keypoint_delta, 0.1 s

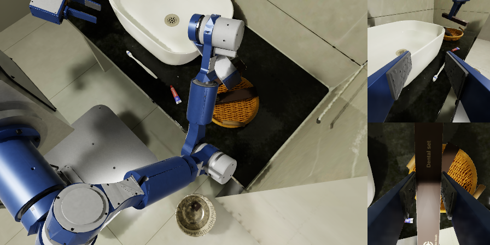R 130 661 382, 34 92 19, 53 -2 -85, 30. L -301 640 609, 93 34 -16, -17 0 -99, 45. Base. Camera 820, 0 95 32, 100 0 0

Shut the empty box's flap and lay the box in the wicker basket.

R529523503533496461493498508 L500500499501499504500498496 B500500500
